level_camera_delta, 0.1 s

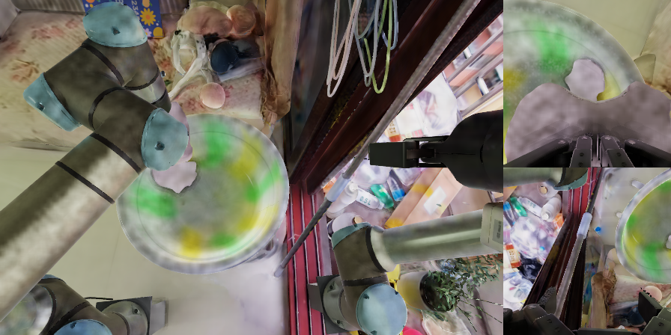R 232 308 165, -3 89 46, -100 1 -9, 88. L -188 567 334, 0 100 1, -33 -1 94, 6. Camera 1174, 5 92 40, 100 -5 0

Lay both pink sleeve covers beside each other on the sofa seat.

L475506577499488500494
